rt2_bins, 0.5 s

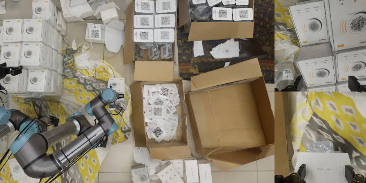R 319 -301 159, 4 1 -100, -19 98 0, 78. L 375 263 441, 49 1 -87, 1 100 2, 88. Camera 250 -476 1529, 10 2 -100, 18 -98 0

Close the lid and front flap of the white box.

0 121 126 108 130 119 128 27 128 128 128 128 128 128 0
